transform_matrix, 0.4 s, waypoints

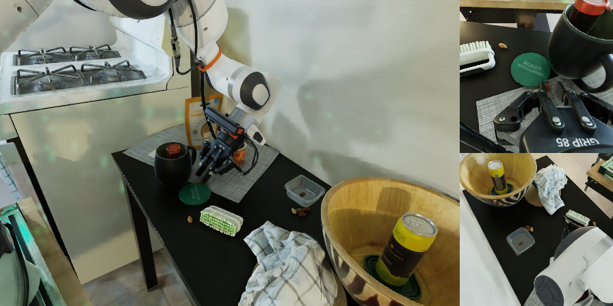R 495 52 23, -71 10 -70, 10 99 4, 29. Camera 95 -437 502, 61 58 -54, 71 -70 5
matrix: -0.697 0.095 -0.711 0.495 0.037 0.995 0.097 0.052 0.716 0.042 -0.697 0.023; gripper: 0.029

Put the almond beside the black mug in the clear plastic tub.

matrix: -0.707 0.066 -0.704 0.488 0.029 0.998 0.064 0.045 0.706 0.025 -0.707 0.015; gripper: 0.028
